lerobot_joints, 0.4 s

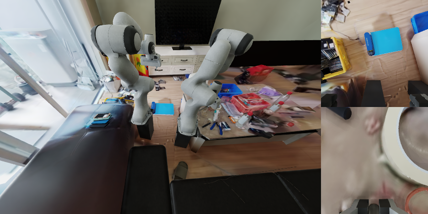R joints -39 22 7 -165 22 186 32, 251 -406 11, 0 1 -100, -67 -74 -1, 11. L joints 0 -38 -1 -159 -1 119 45, 325 215 307, -3 -1 -100, 1 -100 0, 78. Camera -597 -104 760, 68 16 -72, 24 -97 0
{"right_j1.pos": -39.1, "right_j2.pos": 21.5, "right_j3.pos": 7.0, "right_j4.pos": -164.9, "right_j5.pos": 22.4, "right_j6.pos": 186.4, "right_j7.pos": 32.4, "right_grip.pos": 14, "left_j1.pos": 0.4, "left_j2.pos": -37.6, "left_j3.pos": -0.7, "left_j4.pos": -158.8, "left_j5.pos": -0.9, "left_j6.pos": 119.2, "left_j7.pos": 45.0, "left_grip.pos": 100}

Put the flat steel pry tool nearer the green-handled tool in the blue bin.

{"right_j1.pos": -39.0, "right_j2.pos": 21.1, "right_j3.pos": 7.0, "right_j4.pos": -165.1, "right_j5.pos": 22.4, "right_j6.pos": 186.3, "right_j7.pos": 32.5, "right_grip.pos": 0, "left_j1.pos": 0.4, "left_j2.pos": -37.6, "left_j3.pos": -0.7, "left_j4.pos": -158.8, "left_j5.pos": -0.9, "left_j6.pos": 119.2, "left_j7.pos": 45.0, "left_grip.pos": 100}
